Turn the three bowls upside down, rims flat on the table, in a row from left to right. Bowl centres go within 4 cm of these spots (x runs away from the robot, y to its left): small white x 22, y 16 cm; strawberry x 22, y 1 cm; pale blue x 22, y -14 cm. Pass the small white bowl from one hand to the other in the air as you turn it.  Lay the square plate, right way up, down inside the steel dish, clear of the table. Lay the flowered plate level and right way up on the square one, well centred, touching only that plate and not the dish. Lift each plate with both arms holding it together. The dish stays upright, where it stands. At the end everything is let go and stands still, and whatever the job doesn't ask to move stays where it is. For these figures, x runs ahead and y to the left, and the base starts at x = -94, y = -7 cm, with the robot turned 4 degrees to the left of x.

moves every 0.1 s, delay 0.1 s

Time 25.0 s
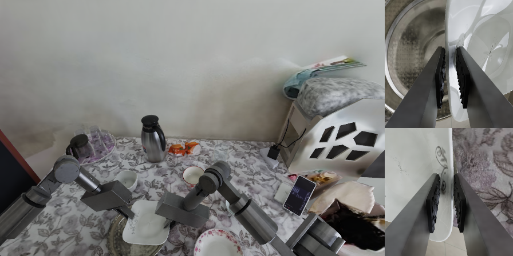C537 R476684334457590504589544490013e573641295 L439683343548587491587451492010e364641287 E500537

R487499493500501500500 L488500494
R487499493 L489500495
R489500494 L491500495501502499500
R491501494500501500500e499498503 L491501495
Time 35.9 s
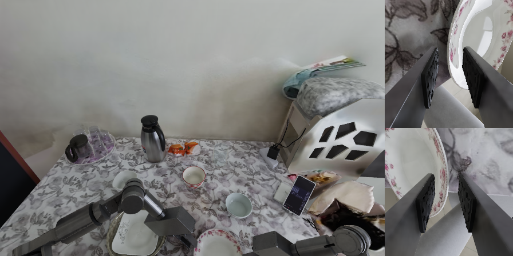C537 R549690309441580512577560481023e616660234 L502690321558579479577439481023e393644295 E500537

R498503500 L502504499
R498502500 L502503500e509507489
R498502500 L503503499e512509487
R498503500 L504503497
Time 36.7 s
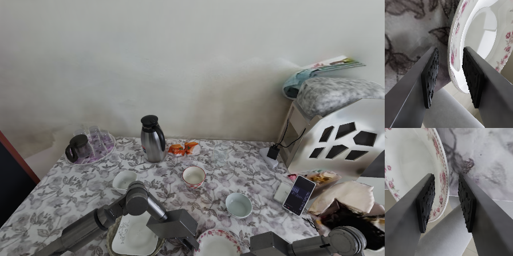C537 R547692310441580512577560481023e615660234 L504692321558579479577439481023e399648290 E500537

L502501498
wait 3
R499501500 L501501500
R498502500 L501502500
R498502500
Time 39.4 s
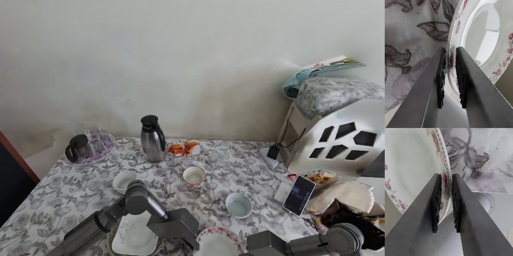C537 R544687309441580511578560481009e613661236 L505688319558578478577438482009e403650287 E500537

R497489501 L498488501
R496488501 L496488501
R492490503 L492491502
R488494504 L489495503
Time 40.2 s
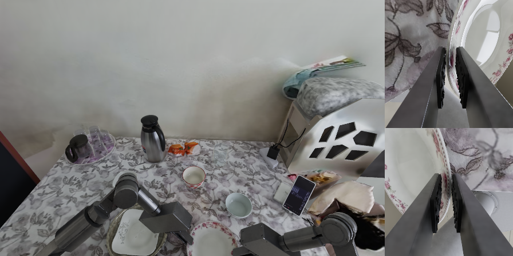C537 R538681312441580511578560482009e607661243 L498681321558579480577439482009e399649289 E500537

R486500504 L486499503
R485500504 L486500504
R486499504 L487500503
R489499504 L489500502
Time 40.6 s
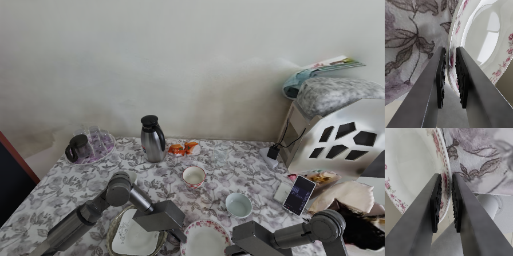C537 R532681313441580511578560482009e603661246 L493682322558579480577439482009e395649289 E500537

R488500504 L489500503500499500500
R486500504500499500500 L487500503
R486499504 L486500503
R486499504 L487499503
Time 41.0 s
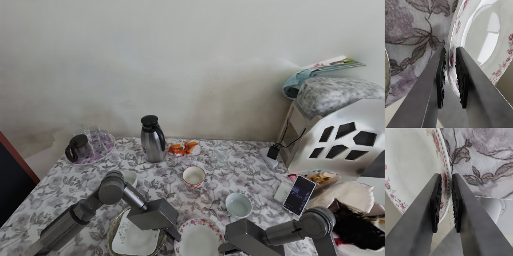C537 R527681315441580510578560483009e599661248 L487681323558579481577439483009e390648288 E500537

R486500504 L487500503
R486500504 L486500503
R486499505 L486500503
R488499504 L489500503500499500500
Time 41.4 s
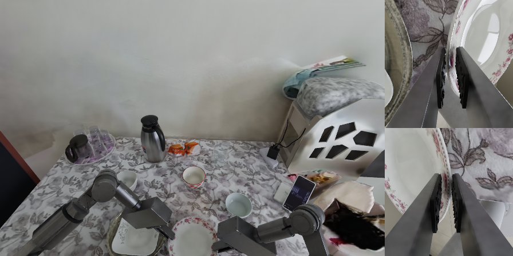C537 R521681316441580510578560483009e595661250 L482682325558579481577439483009e386648288 E500537

R488499504 L489500502e486496502
R487500504500499501500 L487500502e484495502
R486500504 L486500504
R486499504 L486500504
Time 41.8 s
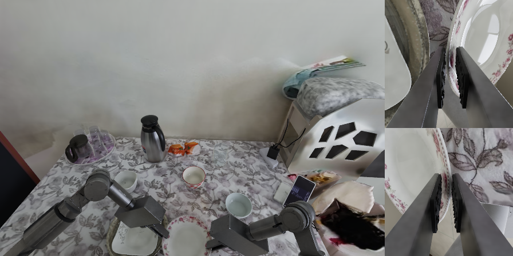C537 R516681318441580509578560484009e592660252 L476682326559579481577439484009e380647288 E500537

R486499505 L486500503
R486499505 L487500503
R486499504 L487500503500499500500
R489499503 L489500502
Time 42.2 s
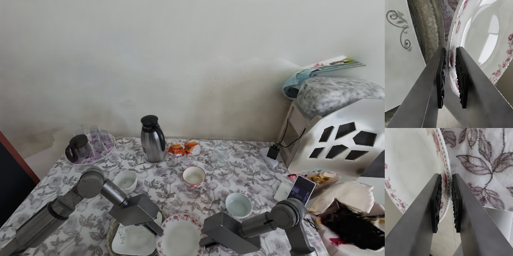C537 R510681319440580509578560484009e588660254 L471682328559579482577439484009e376646287 E500537

R488500504 L488500502
R487500504499500500500 L487500503
R486499504 L487500503
R486499504 L487500503e485494501
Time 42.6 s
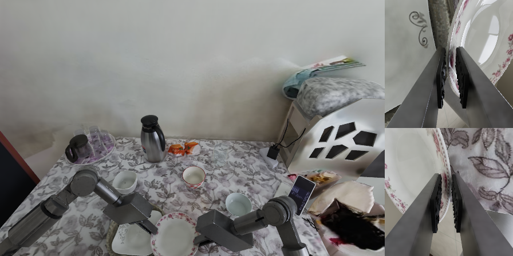C537 R505681321440580509578560485009e584659256 L465681329559579482578439485009e372644287 E500537

R486499504500499500500 L486500503e485493501
R486499505 L486500503499499500500
R486500505 L486500503
R488499504e500498509 L489499502
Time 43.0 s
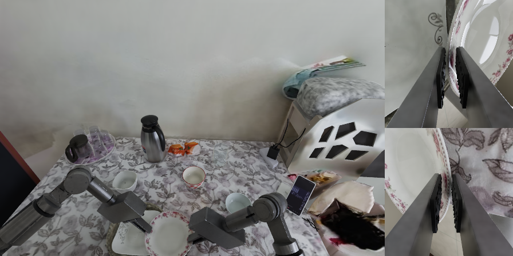C537 R499681322440580508578560485009e581658259 L460682330559579482578438486009e367643286 E500537

R488499504e501498510 L489499502
R487499505 L488500503
R486499505 L487500503
R486500504 L487500502
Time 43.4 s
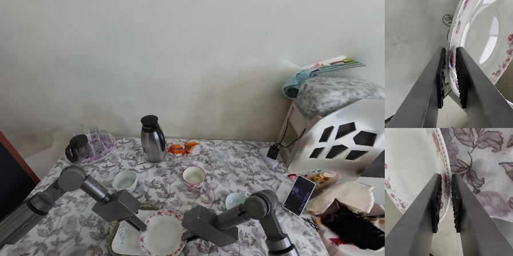C537 R494681324440580508579560485009e579657262 L454682332559579482578438486009e363641286 E500537

R486500504 L486500503
R486499504500499500500e499497512 L486500503500499500500
R486499505e501497514 L487500503
R489499505 L490500502e488494499
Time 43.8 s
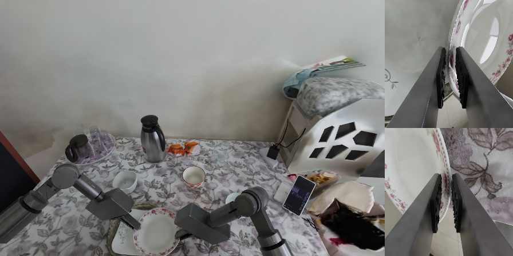C537 R488681326440580508579560486009e576655265 L448682333559579483578439487009e359639285 E500537

R489500504 L489500502e487493499
R487499504 L487500502
R486499504e499496512 L486500503
R486499504e501496514 L486500503
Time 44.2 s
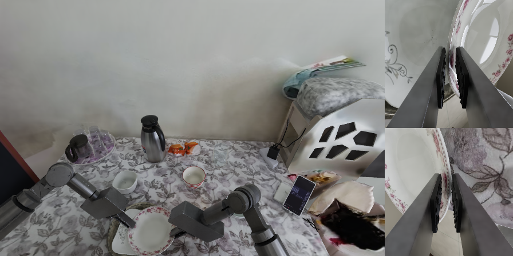C537 R483681327440580507579560486009e574654269 L443682334559579483578439487009e355637285 E500537

R487499505 L487500503500499500500
R487500505500499500500 L487500503
R486499504 L487500503
R488499504 L489499502
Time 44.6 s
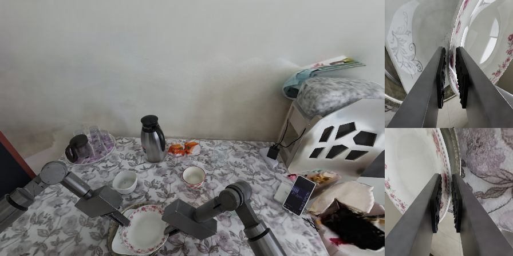C537 R477681329440580507579560487009e573652273 L437682336559579483578439488009e352635284 E500537

R488499503e501496513 L489500502
R489500503e503496514 L489500502
R490500504 L491500502
R491500503 L492500502500499499500
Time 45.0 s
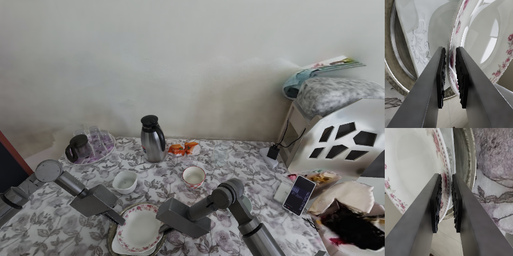C537 R472682330440580507579560487009e572650277 L433682337559579484578439488009e349634283 E500537

R492500503 L493501501
R493502503e504497510 L494503501
R494503502e506497512 L494503501
R495502502 L496502501e495496501
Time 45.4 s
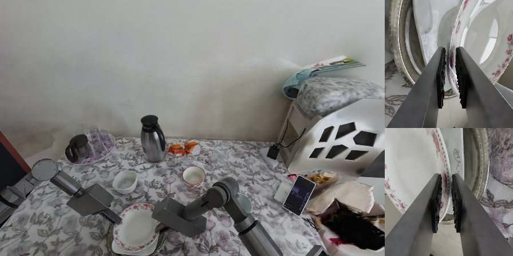C537 R469682331440580507579560487009e571649279 L429682338560579484578439488009e347633283 E500537

R497503501 L498503501
R499504501 L499505500
R499504501 L499505500
R499504500e508499507 L499504500
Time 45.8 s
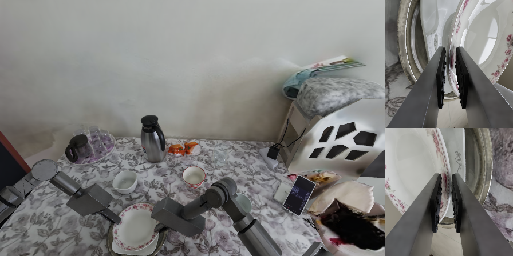C537 R468683332440580507579560487009e572649281 L428683339560578484578438488009e347633282 E500537

R499504500e509499509 L500504500
R500503501 L500504500
R500502500 L500502500
R500503500 L500502500
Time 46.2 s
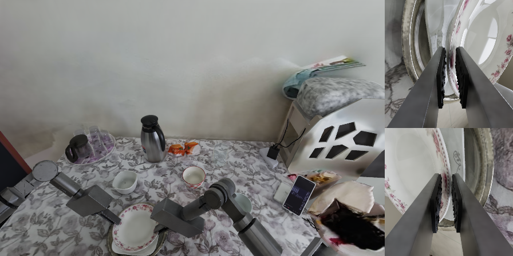C537 R467685332440580507579560487009e574649282 L428685339560578484578438488009e347633282 E500537

R500503500 L500503500
R500504500e507499506 L500504499
R500504500e508499508 L500504499
R501504501 L500504500
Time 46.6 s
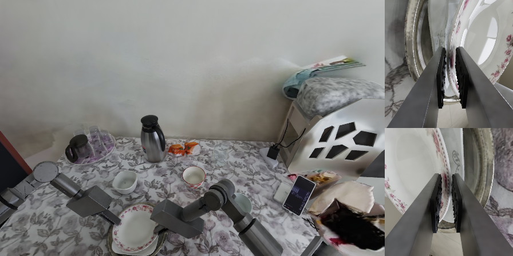C537 R467686332440580507578561487009e575649283 L427686338560579484578438488009e347633282 E500537

R500503501 L500504500
R500504500 L500504500
R500503500 L501503500
hold
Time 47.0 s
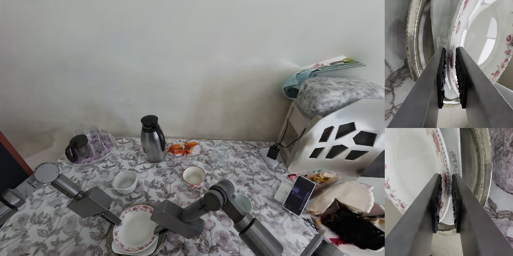C537 R467687332440580507579560487009e576648284 L427687339560578485578438488009e347633281 E500537

Re504499504
Re503499504
hold
hold
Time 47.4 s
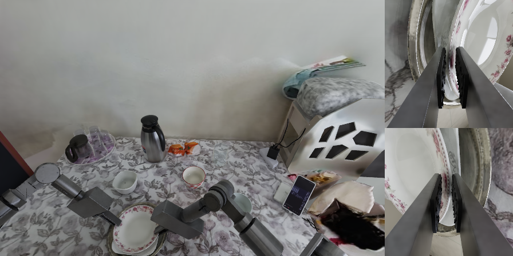C537 R467688332440580507579560487009e577648285 L427688339560578485578438488009e347634281 E500537

hold
R500501499 L500501499
R500503499 L500503499
R500504499 L500504499
R500502499 L500502499
R500502499e505499505 L500502499
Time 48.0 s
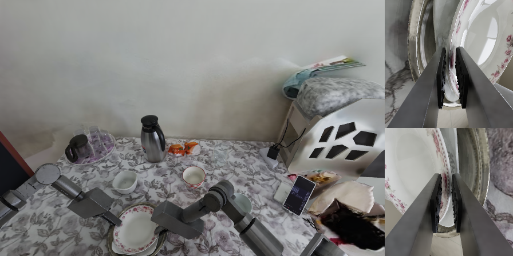C537 R467689332440580507579560487009e577648285 L428688339560579485578438488009e347634281 E500537

R500503499e506499506 L500504499
R501504500 L500504499
R500502500 L500502499
R500502499 L500502499
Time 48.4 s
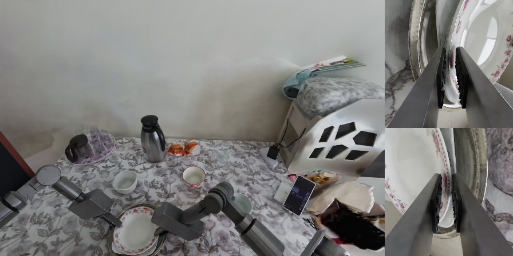C537 R467690331440580507579560487009e579648285 L428690338560578485578438488009e347634280 E500537

R500504499 L500504500
R500504499 L500504500
R500502500 L500502499
Re504498505
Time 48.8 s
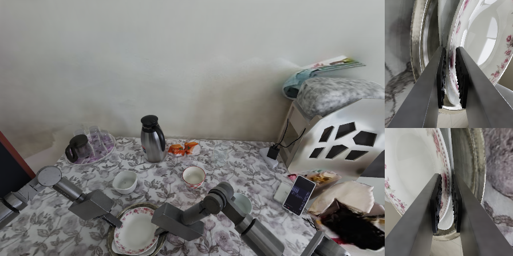C537 R467691331440580507579560487009e579649285 L428691338560578485578438488009e347635280 E500537

Re504498505
hold
hold
hold
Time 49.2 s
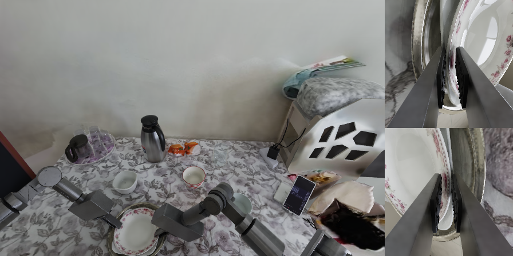C537 R467691331440580507579560487009e580648286 L427691338560579485578438488009e347635280 E500537

R500500500500499500514 L500500500500500500514
R501499500500499500510 L500500500500500500510
R504495499 L496495501
R507490499 L492490502
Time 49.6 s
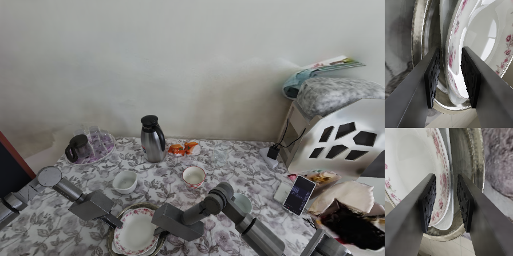C537 R468691331440580507579560487020e580648286 L428691338560578484578438488020e347635280 E500537

R508489499 L492489502
R506492499 L495491501
R503493500 L497493500
R501490500 L499490500500500500519
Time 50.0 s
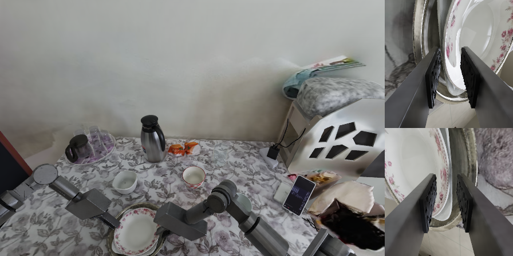C537 R470688330440580507579560487020e582648287 L426688337560578484577438488019e346633280 E500537

R500487500 L500487500500500500519
R500486500e503495510 L500486501500500500506
R500490500e504495510 L500490500
R500496500 L500494500
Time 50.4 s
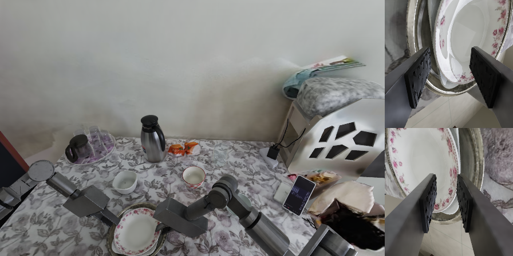C537 R470682331440579507578561487020e582647290 L426683337560578483577438488038e345632281 E500537

L500496500
R500499500 L500496501
L500496500
L500496500
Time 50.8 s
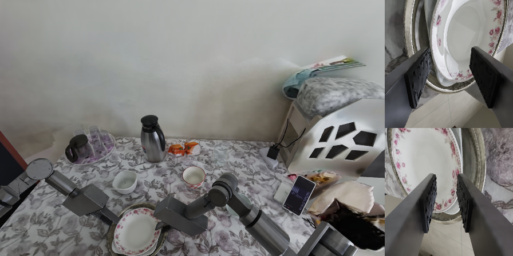C537 R470681332440579507578561487020e582646291 L426681337560578483577438488038e344631282 E500537

R500499500 L499496500
L499498500
hold
hold
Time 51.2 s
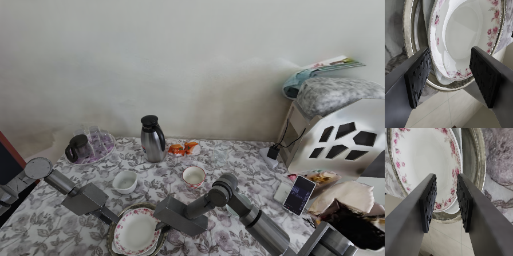C537 R470681331440579507578561487020e582646291 L425680337560578483577438488038e344631282 E500537

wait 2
Le501500501
L500501501499498502500e501500502
L500503502497496504500e503500504
L499505503496495505500e504500505
L499506504496494506500e505500506
L499507504495492507500e505500507
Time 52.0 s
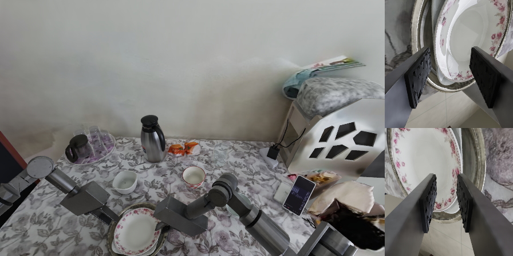C537 R470681331440579507578561487020e582646291 L425681338556581484582442496038e345630284 E500537

L498508505494490509500e506499509
L498508507494488510500e508499510
L498507509494487511500e509499511
L497507510495486511500e509499512
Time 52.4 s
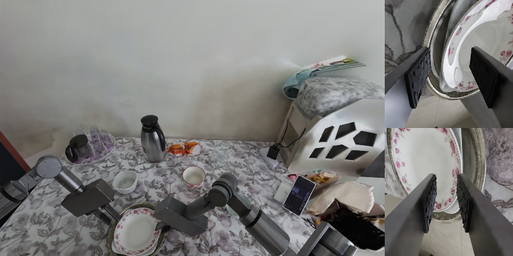C537 R470681331440579507578561487020e582646291 L424684341547587485588455515038e347630287 E500537

L497507511496485512500e510498512
L497506512496484512500e511498513
L497504514497483512500e511497514
L496503516498481513500e511497515
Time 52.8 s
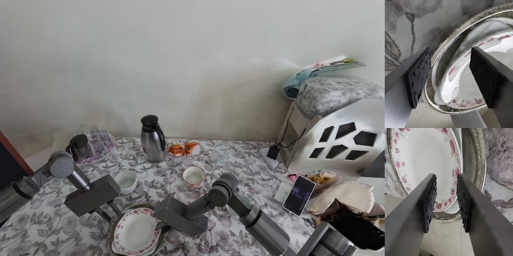C537 R470681331440579507578561487020e582646291 L422687345535593488588473540038e352629293 E500537

L496501517499480512500e512497515
L496500518500480512500e512496514
L496498518502480511500e512496514
L497496519503480511500e512496513
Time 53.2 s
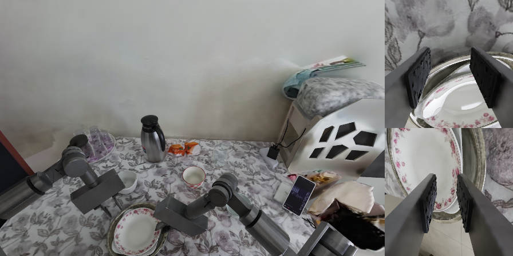C537 R470681331440579507578561487020e582646291 L420688352519598495574489566038e357628299 E500537

L497495520504480510500e512495514
L498493520505481509500e512495513
L497492519506481508500e511495512
L499490519507482507500e510495511
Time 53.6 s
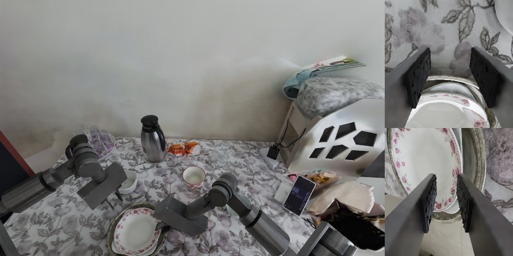C537 R470681331440579507578561487020e582646291 L419686360505600505552494585038e361626304 E500537

L499490518507483506500e510495511
L499490517507485504500e509495510
L499490515506487504500e508495509
L500490513506488503500e509496508
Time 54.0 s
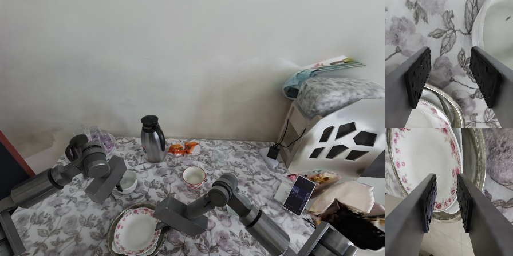C537 R470681331440579507578561487020e582646291 L418682368495599514530488595038e365624308 E500537

L501491512506490502500e507497506
L500493509505492502500e505497505
L500495507503494502500e504497505
L500497504502497501500e503498503
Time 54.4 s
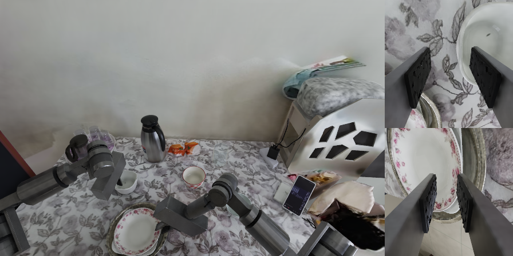C537 R470681331440579507578561487020e582646291 L418679372489597520517482597038e368623311 E500537

L501498502e501500501
hold
hold
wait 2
R500497502501502502540 L499504502
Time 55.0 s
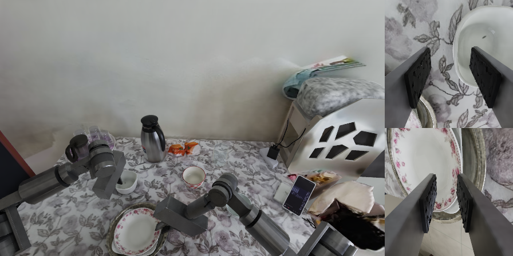C537 R470681331440579507578561487020e582646291 L418678373487597521515481597038e368622311 E500537

R500493505502504503540 L499508504
R501496504501503502540 L500506503e508511494
R500497505501502502535 L500505503500499499500e510513493
R500497508501503502521 L501508502
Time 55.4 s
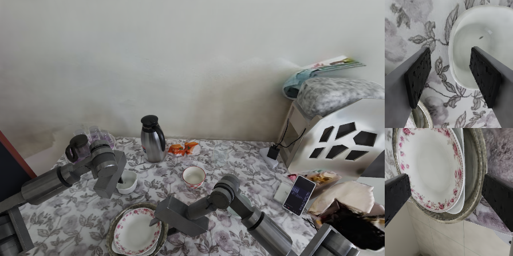C537 R471679332438578510577563486081e583647290 L418679375488597522515480597038e370624311 E500537

R499497508501503503505 L500508502
R499497507501503503500 L500507503
R500498506500503502500 L500506503e506508495
R500498505500502502500 L500505502e507509495
